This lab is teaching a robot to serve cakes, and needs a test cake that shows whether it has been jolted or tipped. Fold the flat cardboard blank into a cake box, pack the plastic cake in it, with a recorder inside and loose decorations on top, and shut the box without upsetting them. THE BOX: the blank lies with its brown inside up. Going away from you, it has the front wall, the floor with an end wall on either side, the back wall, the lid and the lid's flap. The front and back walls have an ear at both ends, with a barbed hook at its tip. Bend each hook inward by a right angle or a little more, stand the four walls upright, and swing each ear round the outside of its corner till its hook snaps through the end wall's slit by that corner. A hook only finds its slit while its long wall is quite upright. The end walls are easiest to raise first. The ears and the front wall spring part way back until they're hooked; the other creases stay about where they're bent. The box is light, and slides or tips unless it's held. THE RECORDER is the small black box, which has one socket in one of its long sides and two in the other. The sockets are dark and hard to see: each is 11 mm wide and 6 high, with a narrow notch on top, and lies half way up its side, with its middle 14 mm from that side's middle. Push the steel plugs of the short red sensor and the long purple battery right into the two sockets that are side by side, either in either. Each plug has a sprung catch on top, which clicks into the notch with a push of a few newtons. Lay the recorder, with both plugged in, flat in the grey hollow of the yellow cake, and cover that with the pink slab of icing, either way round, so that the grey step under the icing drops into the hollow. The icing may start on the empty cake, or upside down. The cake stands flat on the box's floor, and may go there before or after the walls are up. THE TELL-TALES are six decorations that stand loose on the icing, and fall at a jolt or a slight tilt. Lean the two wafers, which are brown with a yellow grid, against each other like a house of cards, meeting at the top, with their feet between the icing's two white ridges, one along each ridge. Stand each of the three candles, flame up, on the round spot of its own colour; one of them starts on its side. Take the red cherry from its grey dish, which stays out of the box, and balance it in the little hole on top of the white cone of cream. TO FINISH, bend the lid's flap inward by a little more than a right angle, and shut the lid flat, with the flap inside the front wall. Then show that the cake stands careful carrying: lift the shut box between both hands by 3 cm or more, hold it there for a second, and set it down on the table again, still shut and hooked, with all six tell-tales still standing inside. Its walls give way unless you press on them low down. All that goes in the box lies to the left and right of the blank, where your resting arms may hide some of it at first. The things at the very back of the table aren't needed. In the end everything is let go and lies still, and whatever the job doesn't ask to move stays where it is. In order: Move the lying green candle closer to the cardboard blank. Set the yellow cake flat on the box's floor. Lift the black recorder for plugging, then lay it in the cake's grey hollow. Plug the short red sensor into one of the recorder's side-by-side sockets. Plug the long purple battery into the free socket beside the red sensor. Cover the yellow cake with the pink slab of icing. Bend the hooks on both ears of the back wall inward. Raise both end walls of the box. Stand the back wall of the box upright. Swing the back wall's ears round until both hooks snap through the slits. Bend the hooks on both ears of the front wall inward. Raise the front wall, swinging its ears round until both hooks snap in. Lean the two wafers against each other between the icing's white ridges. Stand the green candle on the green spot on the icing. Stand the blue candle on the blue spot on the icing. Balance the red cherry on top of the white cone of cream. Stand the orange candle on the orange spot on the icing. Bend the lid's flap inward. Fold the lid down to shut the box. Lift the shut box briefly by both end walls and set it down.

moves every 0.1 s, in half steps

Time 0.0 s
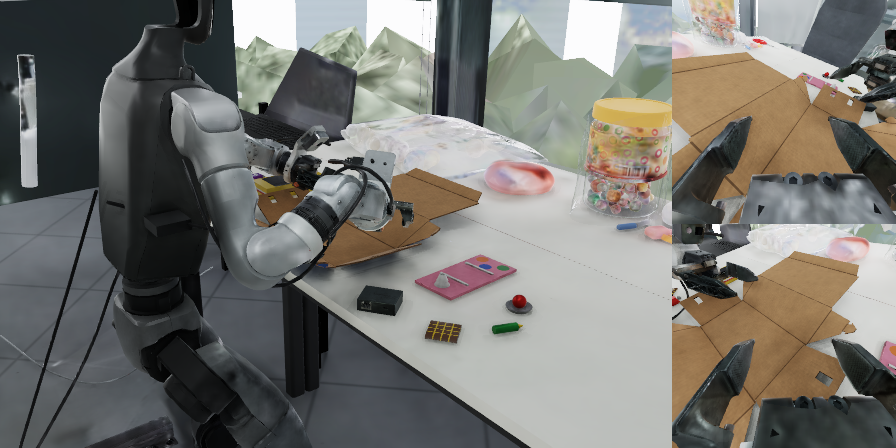C522 R522606514517545588597508477086e482592443 L509607551586524456460479411086e427596552

R508500488504506501460 L491496503497494498500
R515500474506510502460 L480490508495486494500
R535500449509522504462 L462476517486470488500
R548498429512532503481 L447462524482460483500
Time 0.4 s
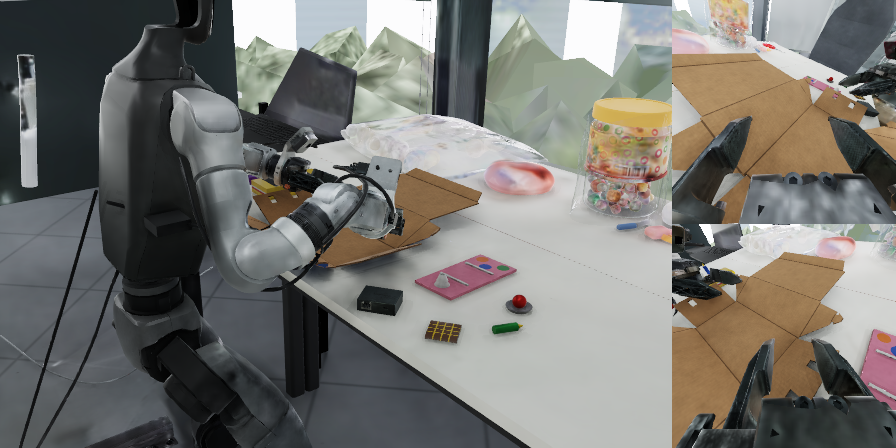C522 R525607508524542587594511469038e479592441 L504607552592520466471475408086e421598548

R566500402507546505493 L427452547485442487500
R576500385499554504500 L413446567487430494500
R584500373484560509500 L410456589497428515500
R583504368474564514500 L415470604502432536500
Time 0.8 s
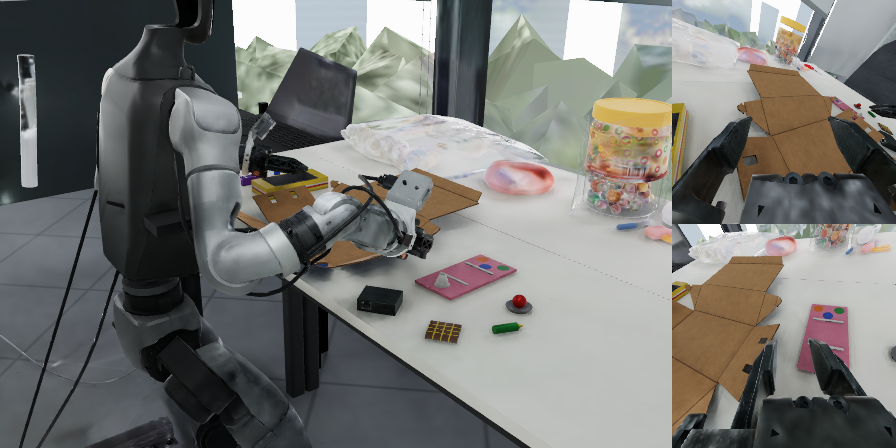C522 R538607489548546574579512440034e476591438 L489600565597522506512471405086e410599540

R581508364463564523500 L430498614503444563500
R577512362457566531500 L439522618501454580500
R571516364455564544500 L453544611496470591500
R561522365457564556500 L458562600489476594500
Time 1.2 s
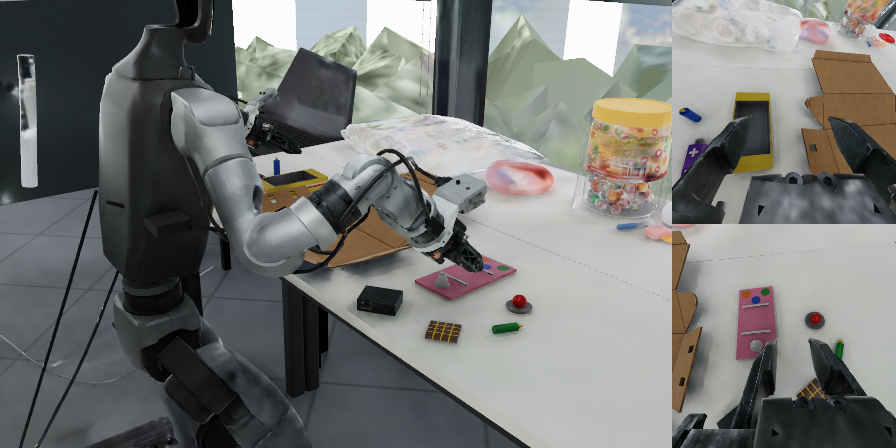C522 R553607467559570539551505414034e488583439 L482599588574559533547490412086e420592556

R543526384463554557500 L472564573484486581500
R527534400469546556500 L488562550480490564500
R512544433479530539500 L492558529485494540500
R500550457487516523500 L492554516493496522500
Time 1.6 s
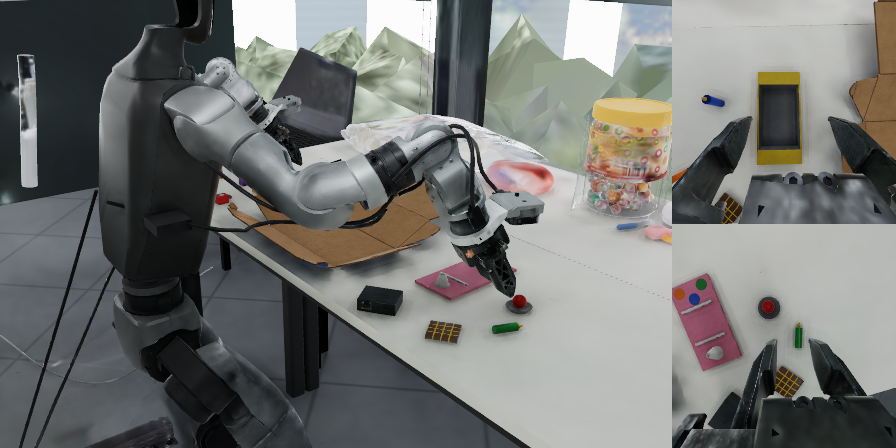C522 R559611454544588516528503404034e501572443 L481607596549582529552499415086e426579568

R497534479492506509500 L492532512499496509500e484488506
R503508488 L496510509e487488505
R504498491 L498500503
R504496491
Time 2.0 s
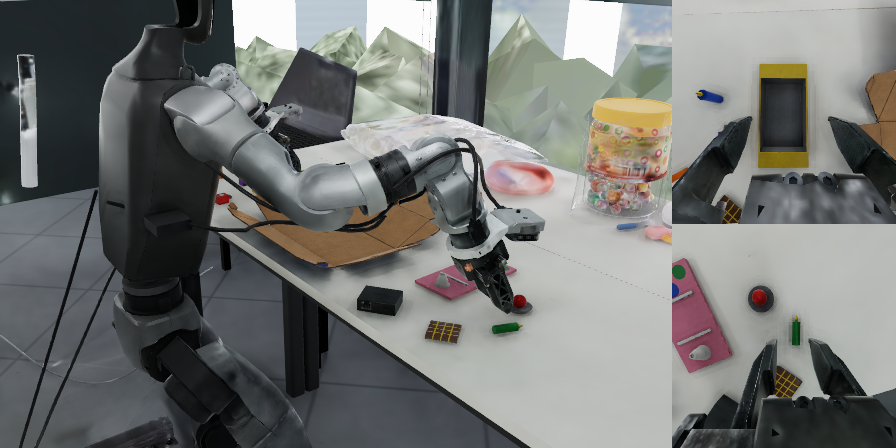C522 R559615453541590514527502404034e501572444 L480610597546584530553501415086e424578569

R505494493 L498498503
R505494493 L498498503
R503494495 L498500503
R501496496
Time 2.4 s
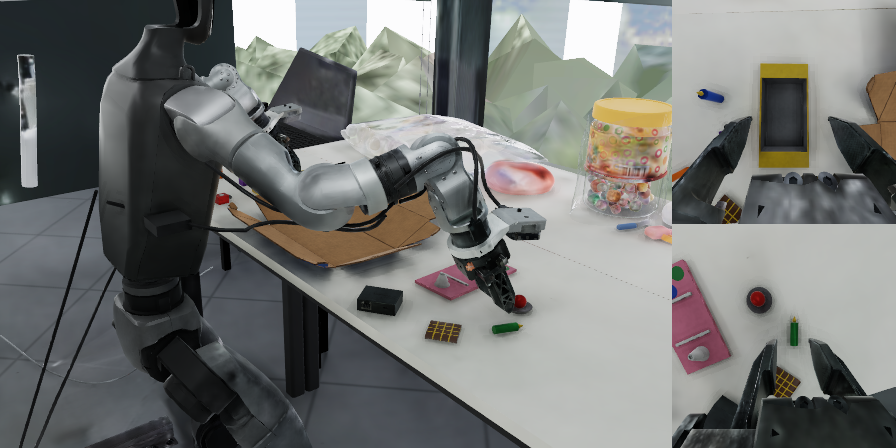C522 R559614453542590513527501404034e501572444 L480610597546584530554501416086e424578569

hold
hold
hold
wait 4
R504514498 L501514506
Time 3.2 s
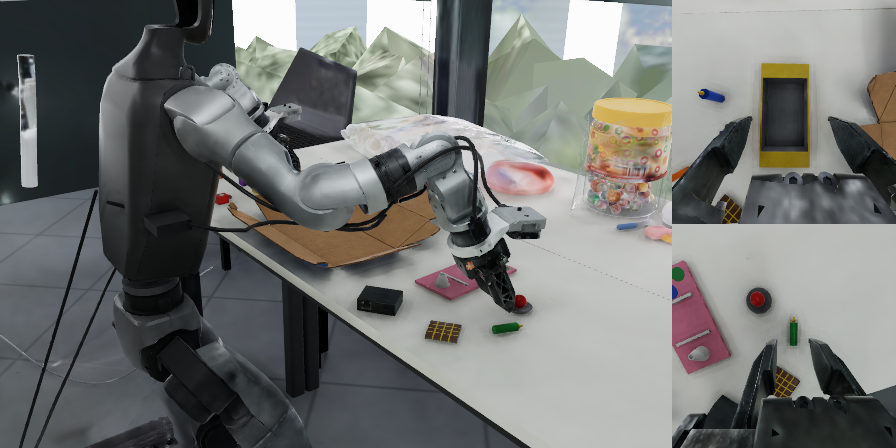C522 R559614452542590512527501404034e501572444 L480611597546584530554500416086e424578569

R506526495500504500500 L502528511
R505526496 L499524512
R503526499 L500524510
R504522498 L502524508503500499500e492496502
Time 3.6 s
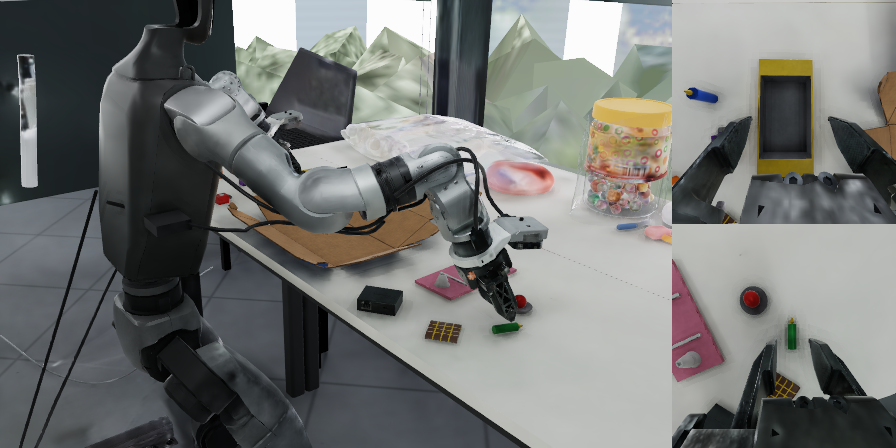C522 R560617452543590512525501403034e501574445 L480615598547584529554500416086e423578569

R506524499 L502526511e492496502
R503520499 L503518507
R503518502 L505516503
R504518505 L504516505
